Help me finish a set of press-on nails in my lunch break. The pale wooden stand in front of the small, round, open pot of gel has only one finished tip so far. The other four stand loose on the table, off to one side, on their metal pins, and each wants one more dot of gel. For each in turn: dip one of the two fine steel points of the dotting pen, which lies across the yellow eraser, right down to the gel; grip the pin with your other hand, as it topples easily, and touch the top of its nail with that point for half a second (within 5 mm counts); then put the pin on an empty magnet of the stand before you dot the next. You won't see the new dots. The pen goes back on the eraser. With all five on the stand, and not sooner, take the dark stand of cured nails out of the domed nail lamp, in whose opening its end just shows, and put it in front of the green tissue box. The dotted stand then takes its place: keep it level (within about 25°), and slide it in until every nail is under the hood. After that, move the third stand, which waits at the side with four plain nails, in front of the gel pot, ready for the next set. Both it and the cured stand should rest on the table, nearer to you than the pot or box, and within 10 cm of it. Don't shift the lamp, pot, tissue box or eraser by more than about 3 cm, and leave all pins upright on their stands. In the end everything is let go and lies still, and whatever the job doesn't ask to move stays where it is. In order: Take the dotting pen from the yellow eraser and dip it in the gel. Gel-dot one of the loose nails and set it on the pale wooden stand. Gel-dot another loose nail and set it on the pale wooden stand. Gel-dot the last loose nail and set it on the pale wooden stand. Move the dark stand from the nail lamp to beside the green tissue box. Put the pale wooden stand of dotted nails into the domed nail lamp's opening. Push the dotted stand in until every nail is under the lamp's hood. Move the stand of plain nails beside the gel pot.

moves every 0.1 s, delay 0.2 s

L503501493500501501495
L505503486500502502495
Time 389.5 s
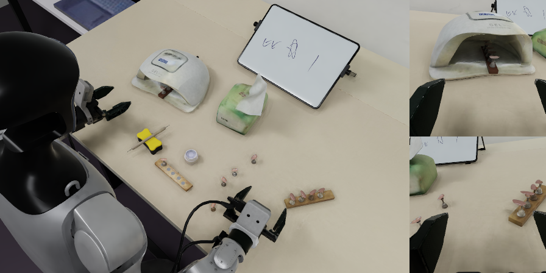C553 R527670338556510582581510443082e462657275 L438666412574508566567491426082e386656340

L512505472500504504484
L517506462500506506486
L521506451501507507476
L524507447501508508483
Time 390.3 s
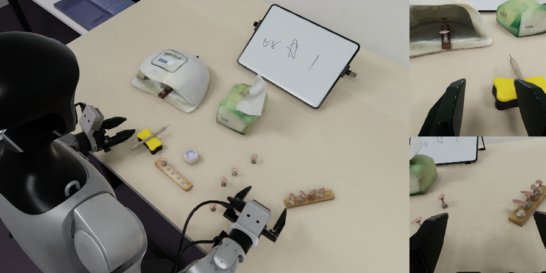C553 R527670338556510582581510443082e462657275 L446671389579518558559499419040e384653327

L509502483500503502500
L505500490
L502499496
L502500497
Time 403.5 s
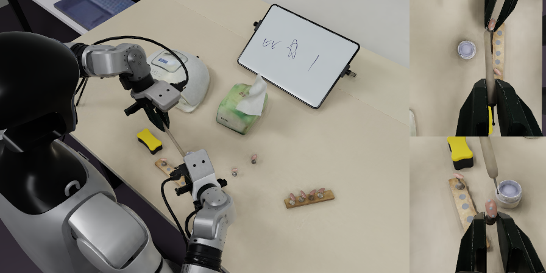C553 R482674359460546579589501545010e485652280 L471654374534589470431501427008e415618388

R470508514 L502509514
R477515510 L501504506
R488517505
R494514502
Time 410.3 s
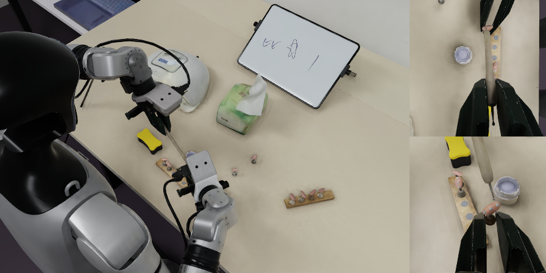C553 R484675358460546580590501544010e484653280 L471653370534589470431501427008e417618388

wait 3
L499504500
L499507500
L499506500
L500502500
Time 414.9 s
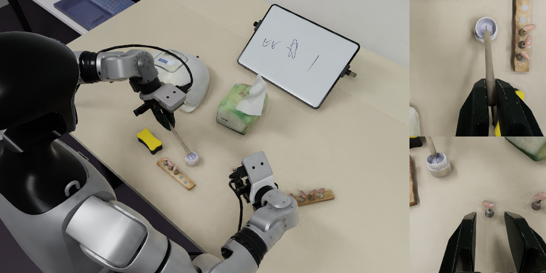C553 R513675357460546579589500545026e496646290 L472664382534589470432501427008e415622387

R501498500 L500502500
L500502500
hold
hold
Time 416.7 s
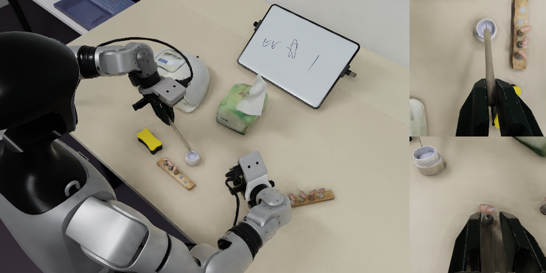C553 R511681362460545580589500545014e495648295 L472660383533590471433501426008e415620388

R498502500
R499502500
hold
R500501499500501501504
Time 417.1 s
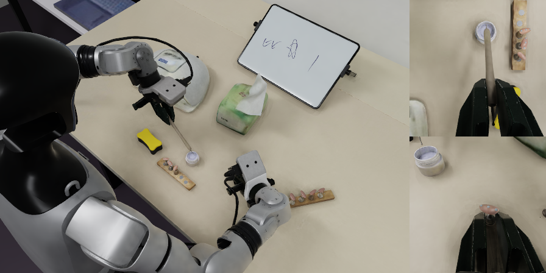C553 R510681362459546579589500546010e494648295 L472660383534589471432502426008e415620388

hold
R497494499
R495487498
R476484496
R460482496502501500500
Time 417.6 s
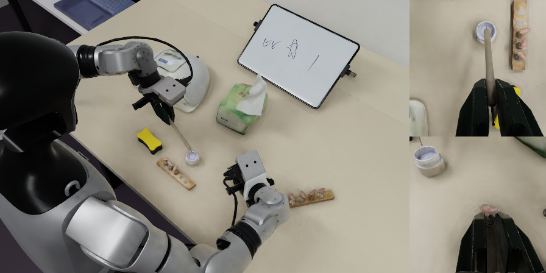C553 R510681362460547579589500545010e494649294 L472660383534589471432502427008e415620388

R447482496502501499500 L500495493
R446480497503502499500 L500490486
R456484498503501499500 L499483475
R466487499 L498480468
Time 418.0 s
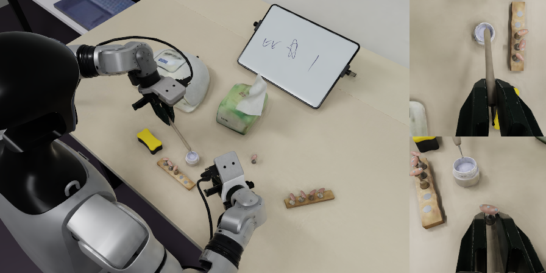C553 R496678359461548579590502544010e489651285 L472659381534589471432502427008e415619388

R483492500 L498489472
R492496500 L499500481
R498499500 L499504492
R498499500 L499503497
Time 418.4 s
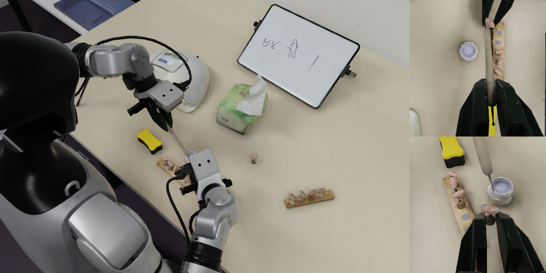C553 R486675359462546580590500543010e484653281 L472653372534589471432502427008e417617388

R498499500 L499502499
R498499500 L500503500
L500503500
L500503500
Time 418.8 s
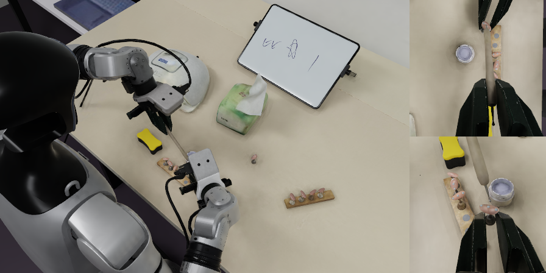C553 R486674359462546580590500543010e484653281 L472653371534589471432502427008e418618388

hold
hold
hold
hold
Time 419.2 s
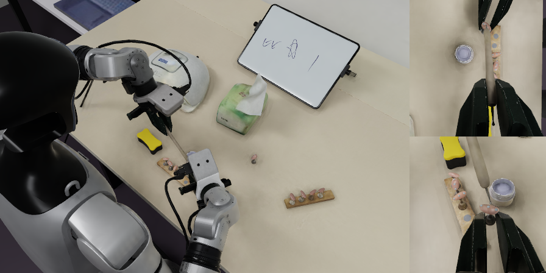C553 R486674359462546580590500543010e484653281 L472654370534589471432502427008e418618388

L500503500
L500506501
L500505501
L500502501
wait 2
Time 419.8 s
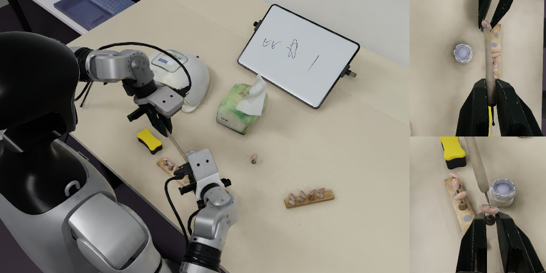C553 R486674359462546580590500543010e484653281 L472655370534589470432501426008e417619387

hold
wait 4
L499496504
L497491508
R493501500 L500499520502500502493
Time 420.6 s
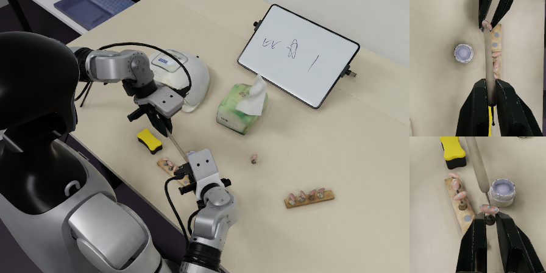C553 R486674359462546580590500543010e484653281 L472655371534589471432502427008e417619387

R485501501 L503510530503500503493
R481507501 L505516530503500504493
R482513501 L504514525502500503493
R489515500 L502507513
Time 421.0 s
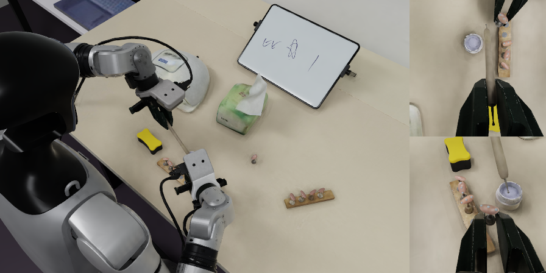C553 R482674359461545580590500543010e483653280 L472656377532591473432502427008e417617388

R494513500 L501502506
R499509500
R499505500
R500502500499500500514
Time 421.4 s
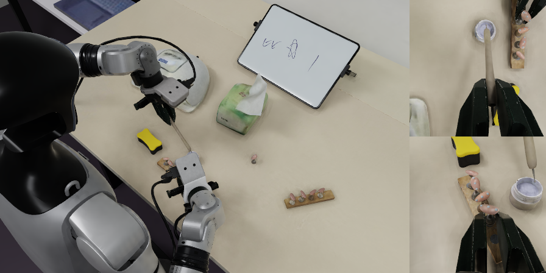C553 R479679359462545580590500543010e480655280 L473659382530592474432502427008e417618388

R499501500499500500511
R502495495499500501507
R504489490
R522488486500504500500
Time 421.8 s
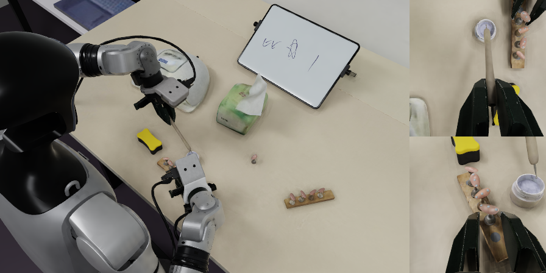C553 R479679359462546580590500543020e480654279 L473659382530592474432501427008e417618388

R537488486500507501500
R555492494501511500500
R565495501501513501500
R570497509501514501506 L500504500
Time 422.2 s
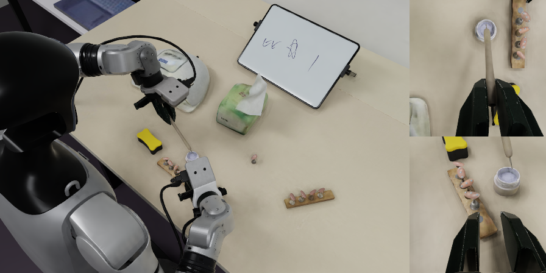C553 R487676355466547582592499538020e482652278 L473659382530592474432501427008e417618388

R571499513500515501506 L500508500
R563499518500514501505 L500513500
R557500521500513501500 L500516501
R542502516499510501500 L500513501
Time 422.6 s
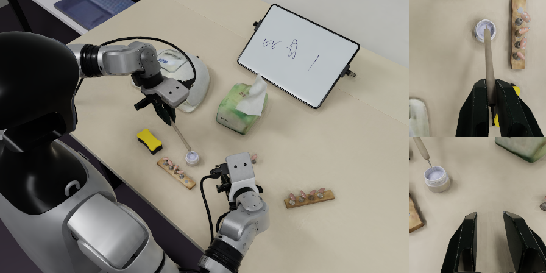C553 R510675359479545587597499524025e489651284 L473660382530592473432501427008e417618388

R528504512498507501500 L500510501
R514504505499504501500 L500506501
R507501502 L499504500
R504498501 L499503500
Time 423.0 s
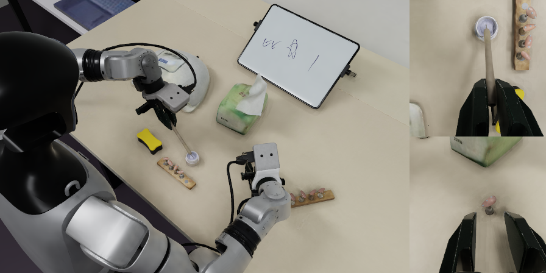C553 R523675365488546588599500513026e494649293 L473664382530592473432501427008e417620387

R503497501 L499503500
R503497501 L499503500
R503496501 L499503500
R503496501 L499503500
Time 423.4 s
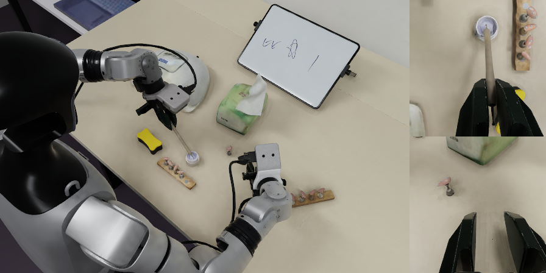C553 R523676365488546588599501513026e494648294 L473664382530592473432501427008e417621387

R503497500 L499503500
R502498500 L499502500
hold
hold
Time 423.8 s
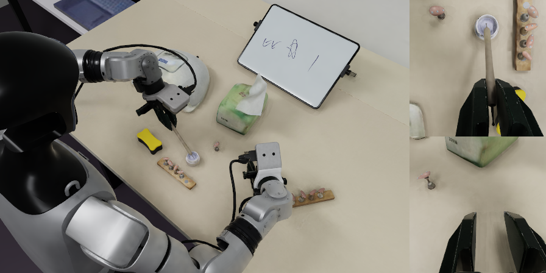C553 R524675365489545588599501513026e494648294 L473664382530592474432502427008e417621387

hold
R494500502499499500500 L499495500
R488500505499497500500 L499489500
R473501512500494500500 L500484500
R460504517499491500500 L502479501
R452503520499489500500 L502484500
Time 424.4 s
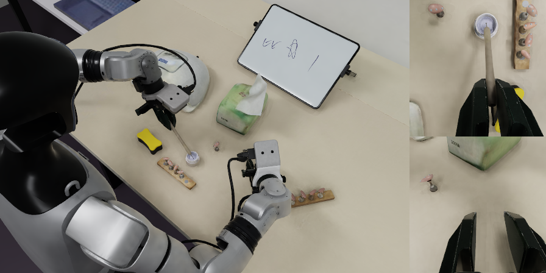C553 R522674367488545588599500514026e494649294 L472663382529592474432501427008e417620387

R453503519499489500500 L502489499
R461503515499491501500 L502493499
R470503512499494500500 L502493500
R484502507500497500500 L503493500
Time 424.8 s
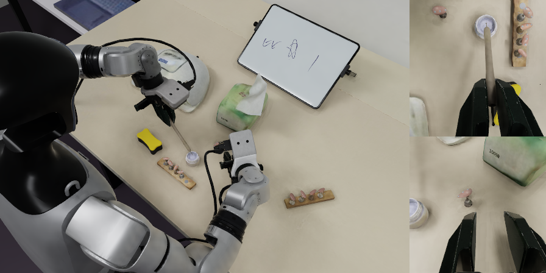C553 R508675373477546586597500525026e492651296 L472661383529592475432501426008e418618388

R490501503 L503493500
R496501501 L502494499
R496501501 L501497500
R496502501
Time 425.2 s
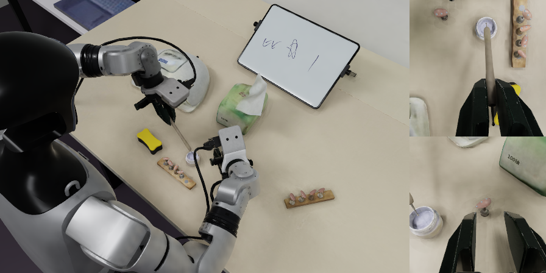C553 R503675375475546585596500528026e490652298 L473660382529592474432501427008e418618388

R496502501
R497502500
R498501500
hold
